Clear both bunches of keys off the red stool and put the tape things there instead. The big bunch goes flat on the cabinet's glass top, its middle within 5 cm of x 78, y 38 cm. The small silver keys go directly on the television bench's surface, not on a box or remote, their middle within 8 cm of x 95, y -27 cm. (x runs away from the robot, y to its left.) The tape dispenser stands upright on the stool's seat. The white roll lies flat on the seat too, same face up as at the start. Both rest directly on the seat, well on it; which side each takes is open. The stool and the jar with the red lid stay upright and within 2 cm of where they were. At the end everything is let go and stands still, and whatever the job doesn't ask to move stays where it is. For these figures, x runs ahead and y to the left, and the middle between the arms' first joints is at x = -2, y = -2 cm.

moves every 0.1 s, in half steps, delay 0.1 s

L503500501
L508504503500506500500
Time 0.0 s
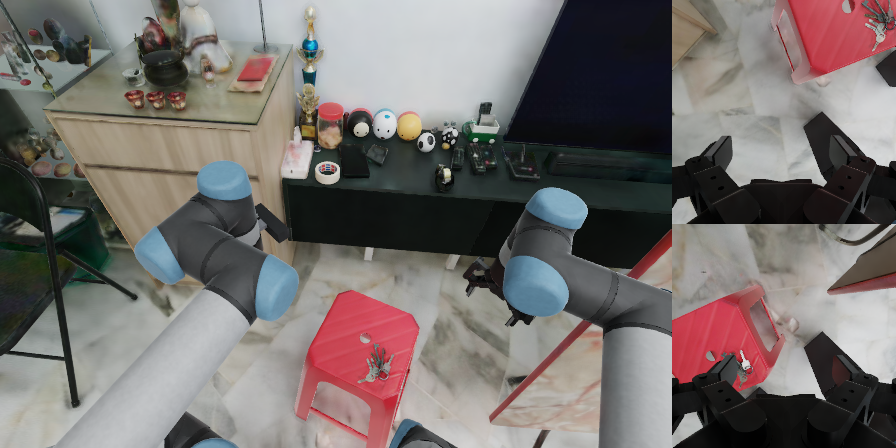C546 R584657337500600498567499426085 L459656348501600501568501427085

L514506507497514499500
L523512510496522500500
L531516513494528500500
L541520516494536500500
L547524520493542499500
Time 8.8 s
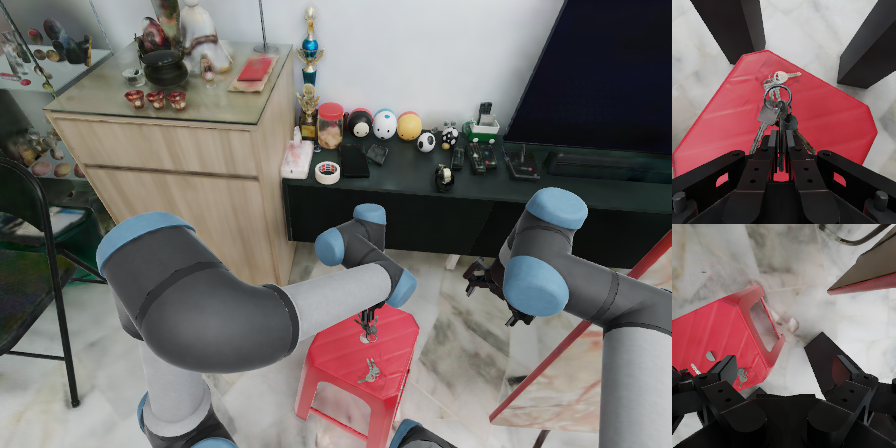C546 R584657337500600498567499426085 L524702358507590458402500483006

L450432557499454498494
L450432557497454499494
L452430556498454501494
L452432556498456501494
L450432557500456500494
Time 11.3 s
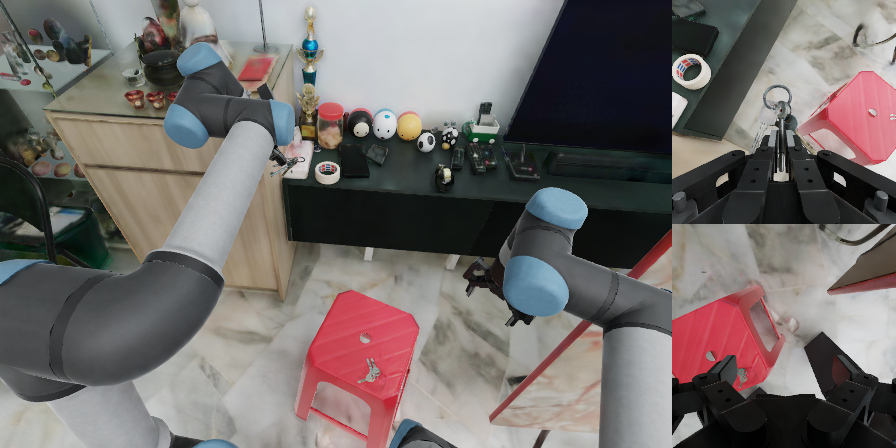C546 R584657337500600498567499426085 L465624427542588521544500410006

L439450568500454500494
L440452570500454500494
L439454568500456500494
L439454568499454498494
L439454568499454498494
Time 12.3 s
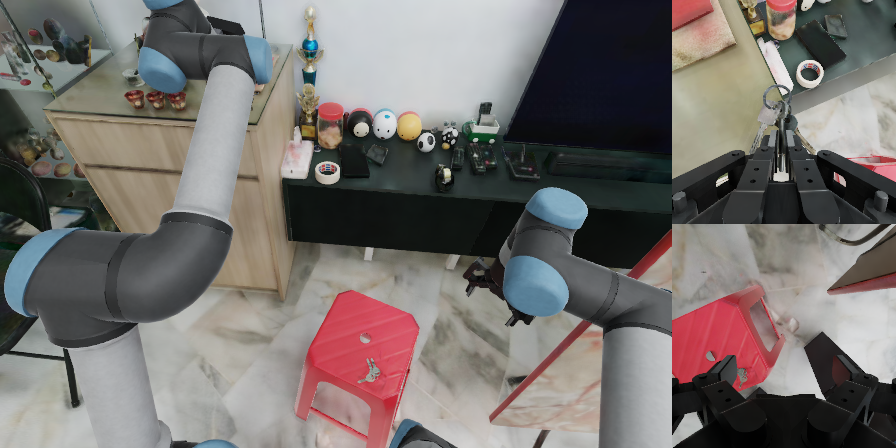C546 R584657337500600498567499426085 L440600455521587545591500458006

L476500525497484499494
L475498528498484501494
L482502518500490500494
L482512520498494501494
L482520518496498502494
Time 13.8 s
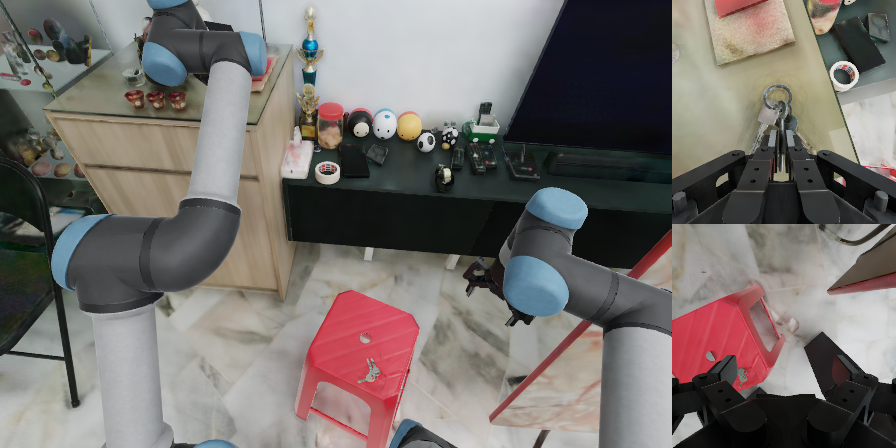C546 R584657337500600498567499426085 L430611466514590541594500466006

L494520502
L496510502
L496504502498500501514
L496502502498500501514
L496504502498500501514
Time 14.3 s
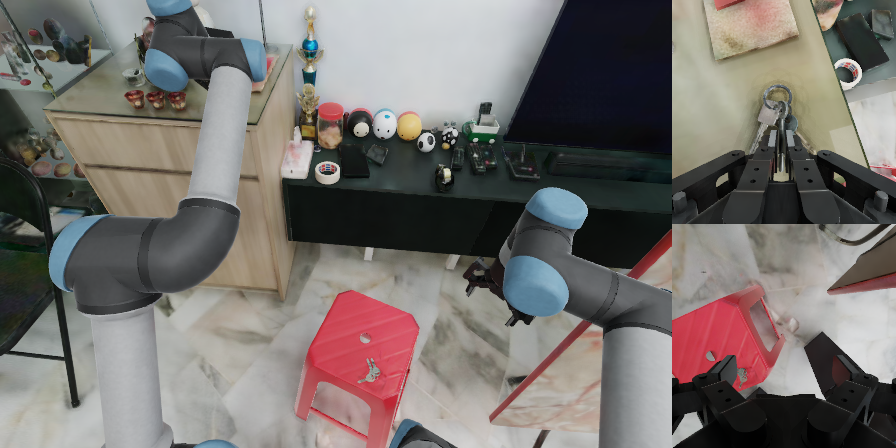C546 R584657337500600498567499426085 L430612467514590540594500466017

L496506502
L498506501
L498504501
L498504501
hold
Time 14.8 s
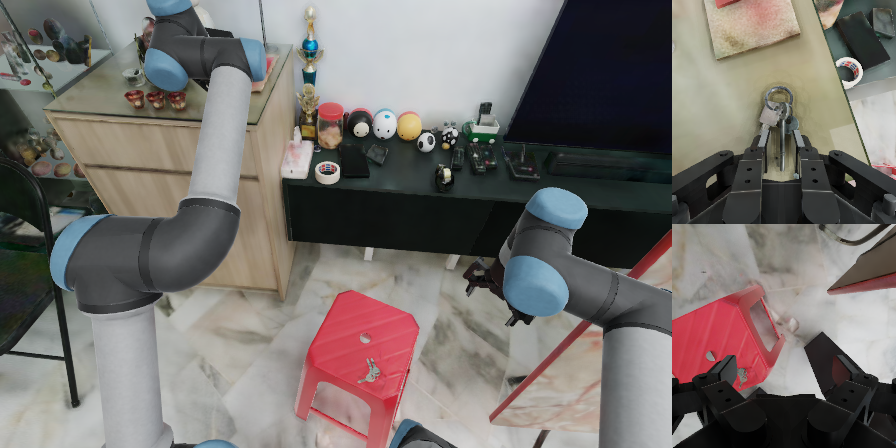C546 R584657337500600498567499426085 L430613467514591540594500466020

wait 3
L498480494
L498460490500498500500
L512436476502496499500
L526428468
L555426454504496498508
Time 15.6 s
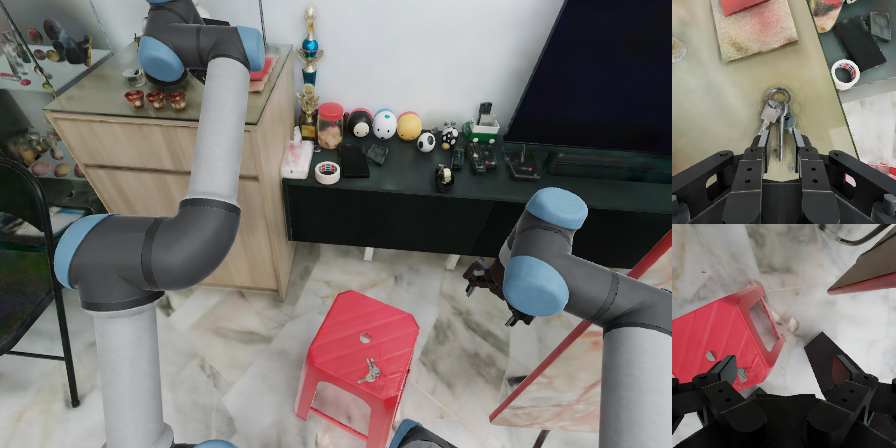C546 R584657337500600498567499426085 L431604463513590540595500468020

L572428449504496498508
L583432444504496498513
L578432447504496498506
L562448457504496498508
L548458465
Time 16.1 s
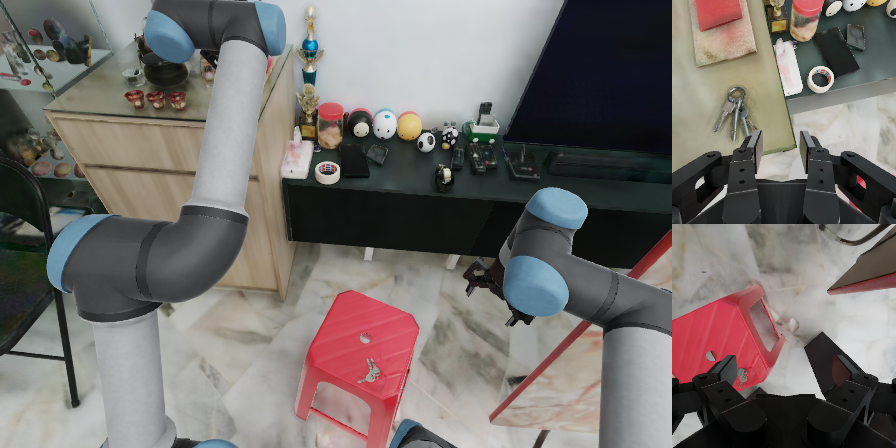C546 R584657337500600498567499426085 L447590452513589543596500471034

L527476480
L513486488
L503492497
L503492497
L503494497
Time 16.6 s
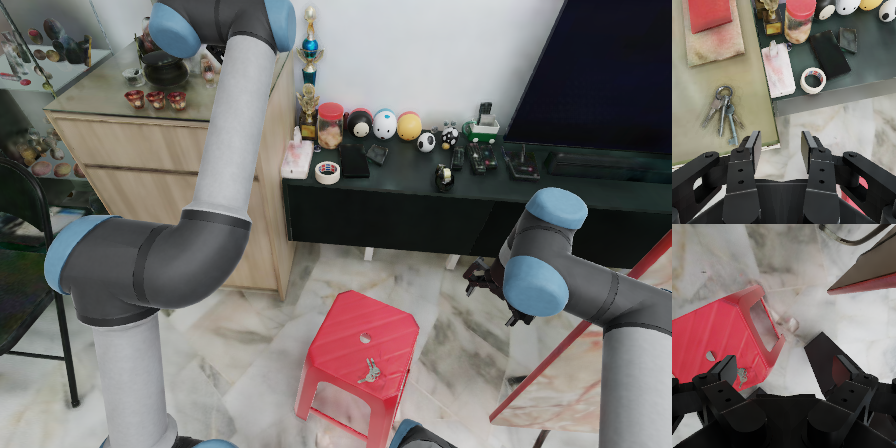C546 R584657337500600498567499426085 L450587450513589543596500472036

L503496497
L501496497
L502496499
hold
hold
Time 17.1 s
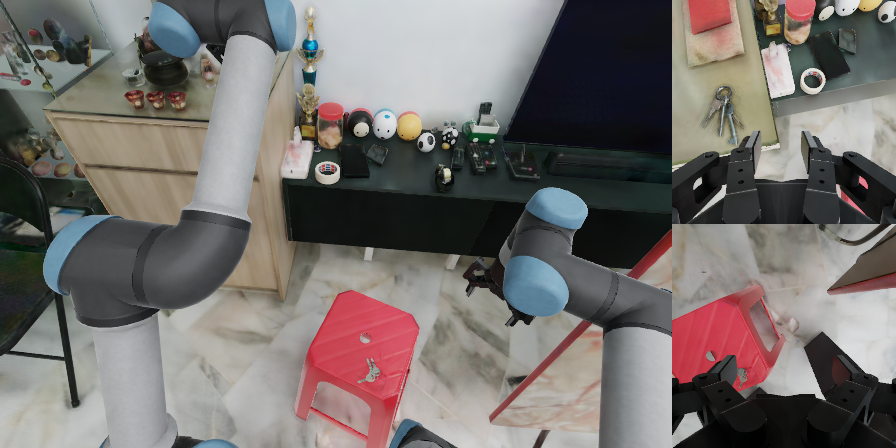C546 R584657337500600498567499426085 L450587450513589544596500472036

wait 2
R499504503
R494516511502494499500
R488534522504486498500
R479552534506476498500
R470568543508470499500
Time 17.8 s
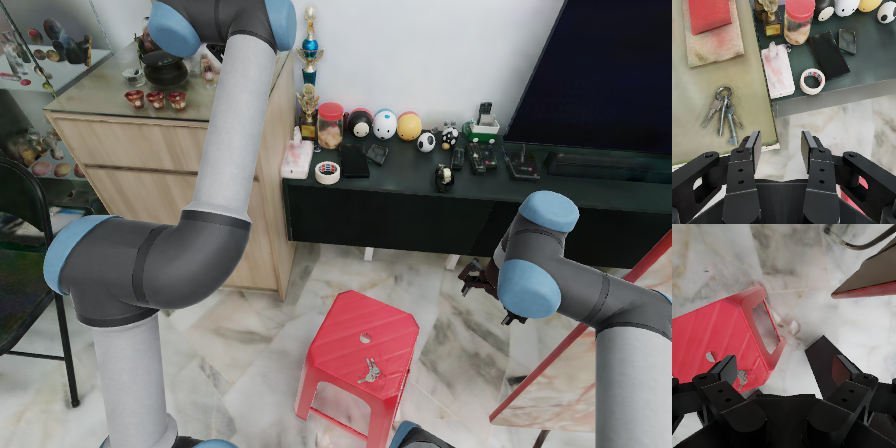C546 R582662340501600500572500431085 L450587450513589544596500472036

R458580545510466498500
R447592544512462497500
R434600540512456497500
R425606533512452497500
R416608522514450497500
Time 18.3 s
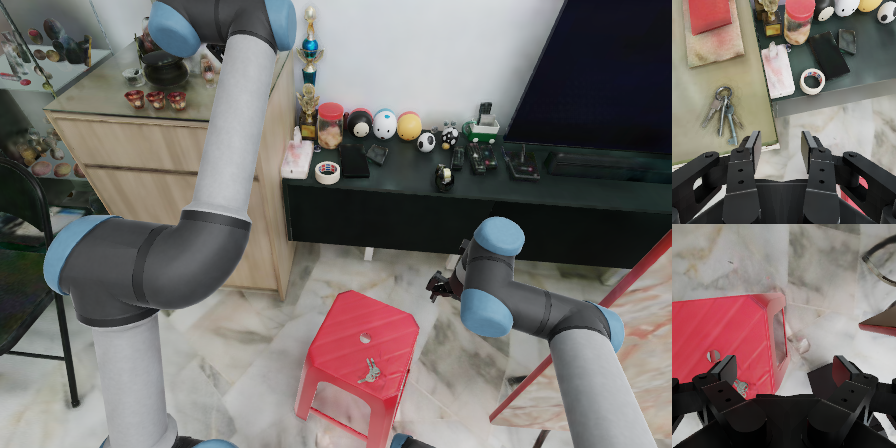C546 R568686350501599511592503461085 L450587450513589544596500472036

R410608507514450497500
R406602493514450497500
R406596482514450497500
R408588471514452498500
R412580460514454498500
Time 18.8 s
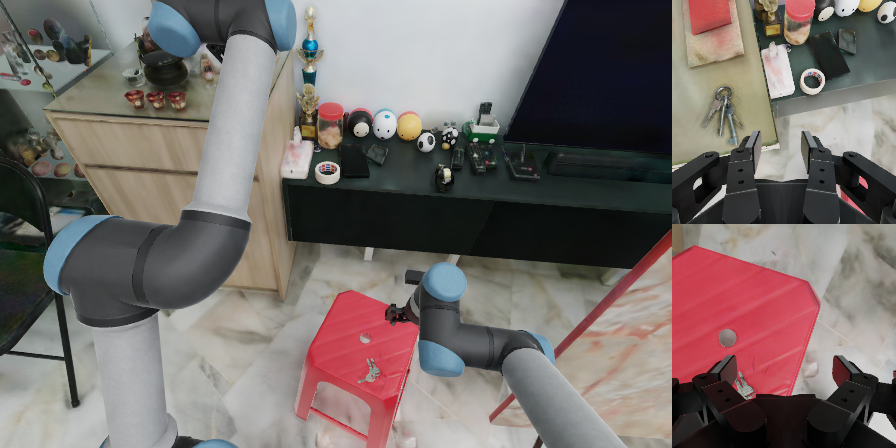C546 R547708347497597522600503499085 L450587450513589544596500472036

R422568452512458497500
R432556450512462497500
R444544452510466498500
R454534456508472499500
R467524466506480498500
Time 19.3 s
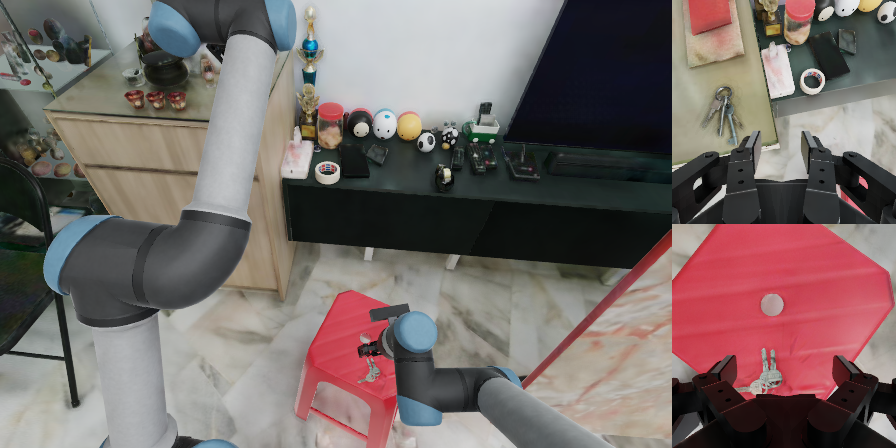C546 R533719337492595529596500527085 L450587450513589544596500472036

R480514478504488498500
R492506490
R498502496
hold
hold
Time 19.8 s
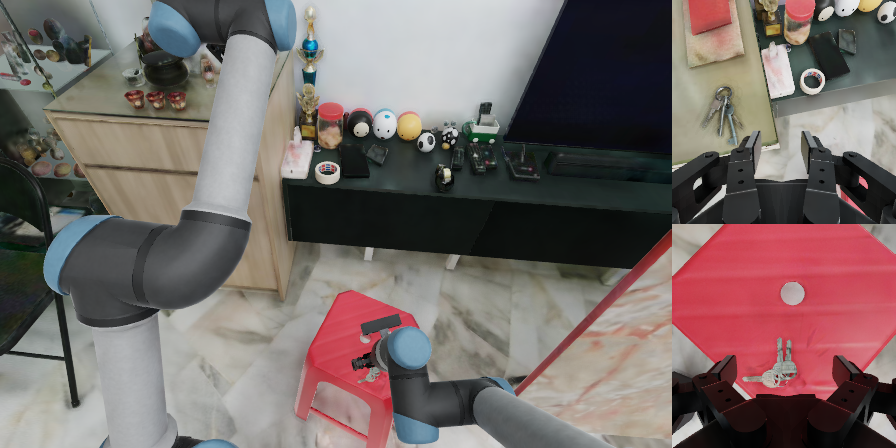C546 R532721334491595529595500530085 L450587450513589544596500472036

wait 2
R498510505501500502483
R497522510500500500483
R496530512500500500468
R496528510500500500481
R496526510500502500467
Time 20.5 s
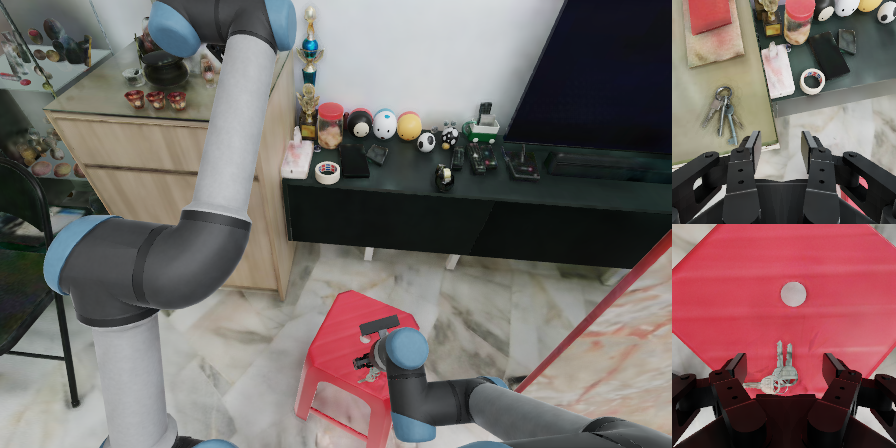C546 R531725336491595530595500530054 L450587450513589544596500472036

R496528510500502500482
R497530510500502500480
R497530508500500500494
R499524503
R500518500
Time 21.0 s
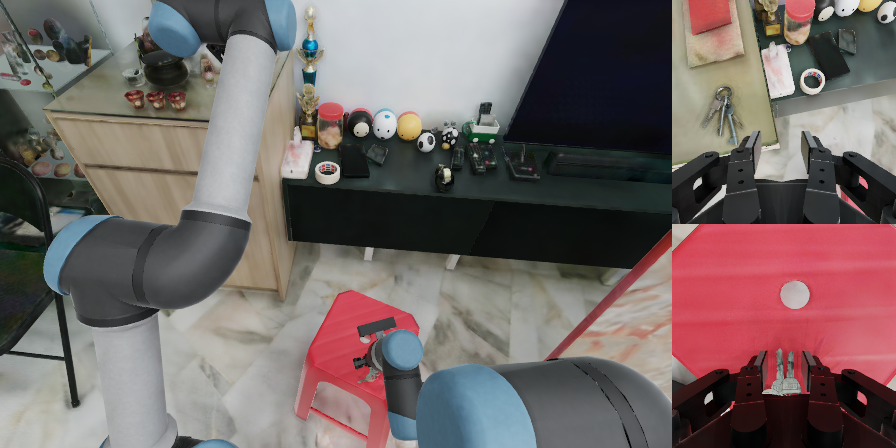C546 R530731338491595529595500530031 L450587450513589544596500472036

R500510500
R500508500
R501504502
hold
hold
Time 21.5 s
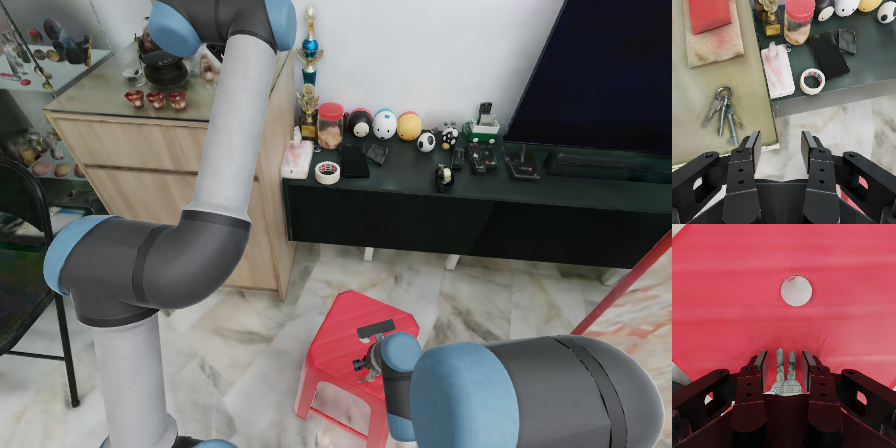C546 R530733338491595529595500530031 L450587450513589544596500472036

hold
R500500500500500500469
R500500500500500500469
R500500500500500500470
R500500500500500500483
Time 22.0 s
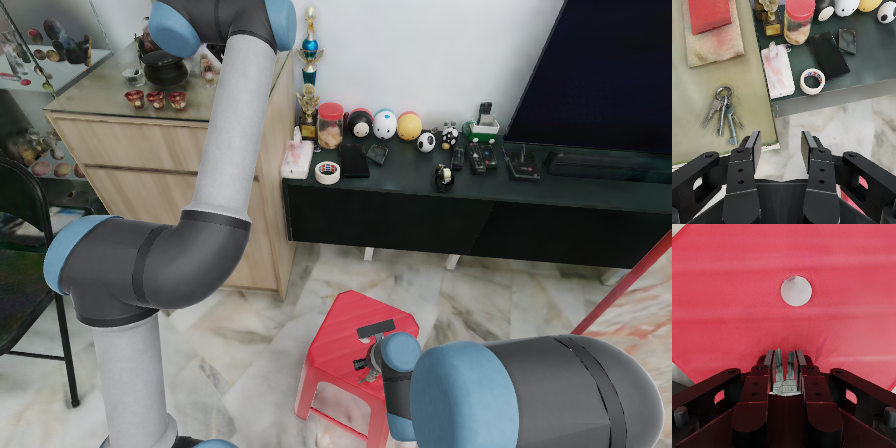C546 R530733338491595529595500530017 L450587450513589544596500472036

R500500500500500500483
R500500500500500500483
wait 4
R501480502
R502460506
R511442528
R518440549
R528438573
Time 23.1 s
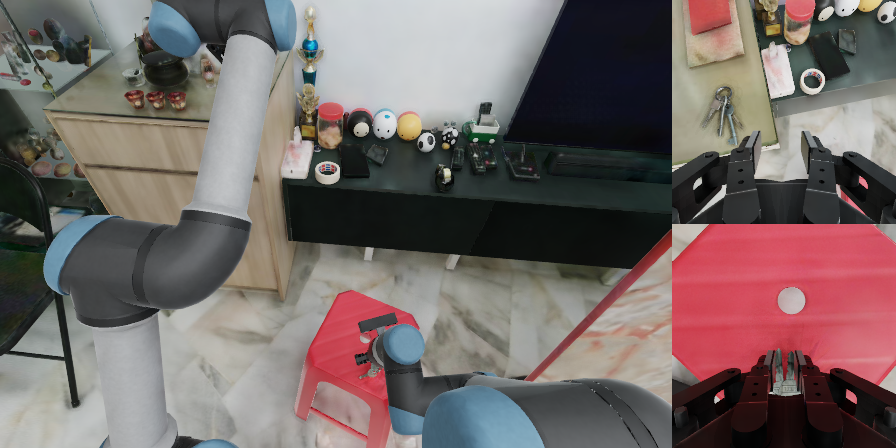C546 R532725342491595529595500530017 L450587450513589543596500472036

R532438584
R536440587
R534442583
R527454565
R521464552
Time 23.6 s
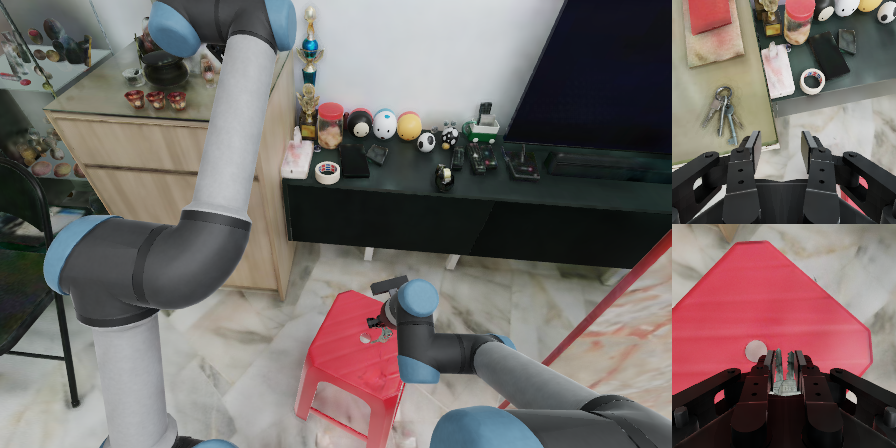C546 R539712360491595529595500530017 L450587450513589544596500472036

R511480526
R505490511
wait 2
R500498504
R501492519
R506486541500502500490
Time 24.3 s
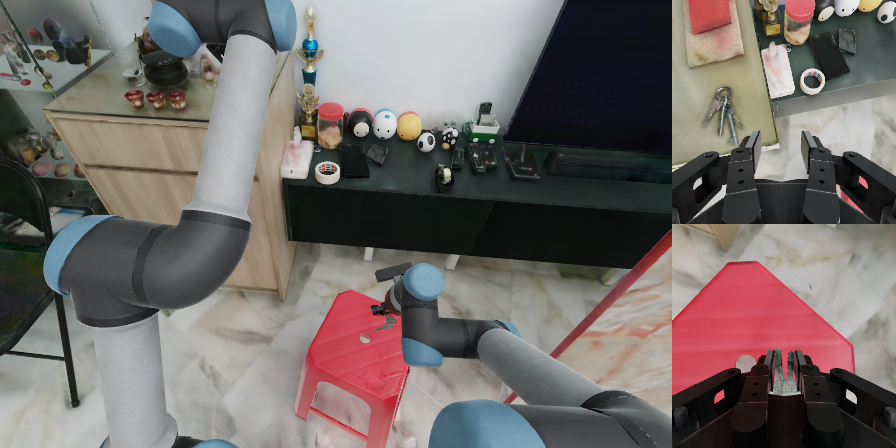C546 R541709364491595529595500530017 L450587450513589544596500472036

R509480565501504502490
R514474587501506502490
R517470605502506499490
R521466621502508499490
R525466635502508499490
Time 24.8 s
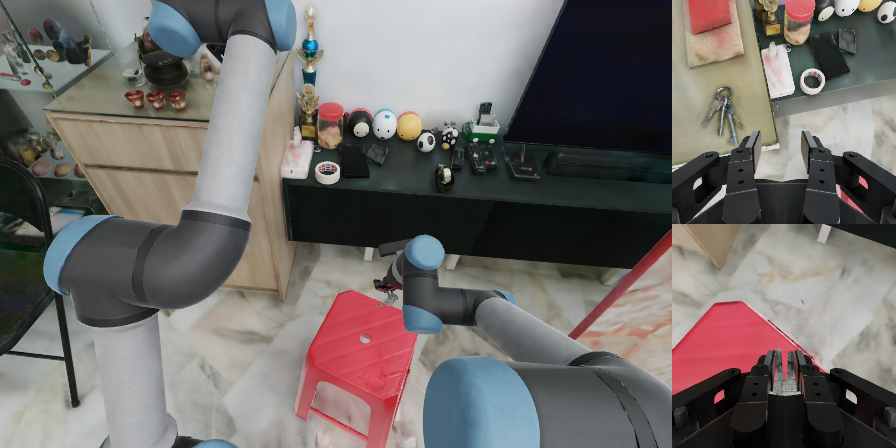C546 R544702388492595531597499525017 L450587450513589543596500472036

R528464646501510502490
R531464656500510500490
R536464661500512500490
R541468663502512499490
R544472666503512501490
